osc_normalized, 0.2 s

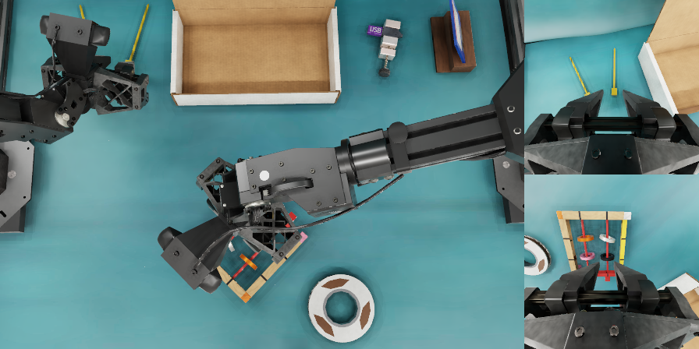R -86 27 74, -7 7 -99, 71 70 0, 26. L 177 234 45, 72 -17 -67, -23 -97 0, 36. Camera -166 4 766, 21 0 -98, -2 -100 0

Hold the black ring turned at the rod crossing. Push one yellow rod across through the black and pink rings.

[0.000, 0.000, 0.000, 0.000, 0.000, 0.000, 0.19, -0.002, -0.004, 0.003, 0.000, 0.000, 0.000, -0.12]
